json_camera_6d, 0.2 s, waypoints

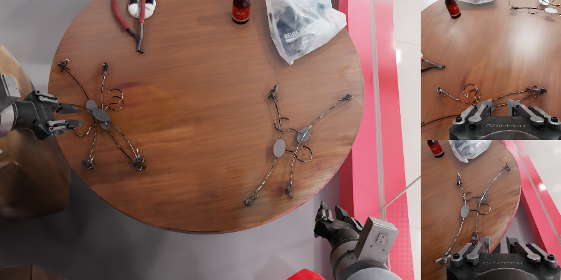R 229 128 912, 4 -32 95, 95 30 6, 26. L -267 -47 969, 50 -1 87, 40 89 -22, 25. Camera 1036, 0 -40 -92
{"right": {"position": [0.229, 0.128, 0.912], "rotation": [0.305, -0.899, -0.315, 0.951, 0.302, 0.059], "gripper": 0.026}, "left": {"position": [-0.267, -0.047, 0.969], "rotation": [0.767, -0.455, -0.451, 0.401, 0.890, -0.217], "gripper": 0.025}}

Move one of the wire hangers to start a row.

{"right": {"position": [0.195, 0.106, 0.933], "rotation": [0.384, -0.882, -0.275, 0.922, 0.383, 0.060], "gripper": 0.025}, "left": {"position": [-0.304, -0.059, 0.975], "rotation": [0.849, -0.395, -0.351, 0.318, 0.913, -0.256], "gripper": 0.025}}
